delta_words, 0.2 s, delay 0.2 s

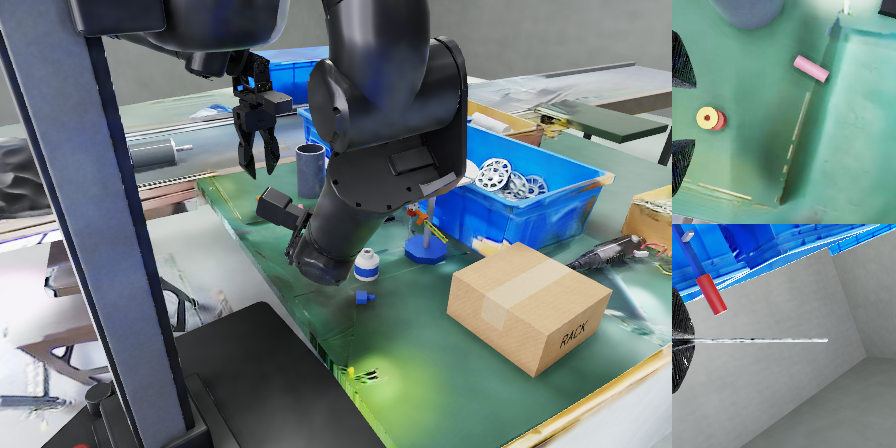R 56 330 794, 31 -25 92, 27 -90 -33, 3. L -177 441 997, 3 100 1, -78 3 -63, 37. Camera 523, 0 50 86, 100 0 0

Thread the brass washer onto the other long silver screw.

R down 1 tipaway 0 close 3 L left 7 down 12 away 4 ccw 1 tipleft 1 open 1
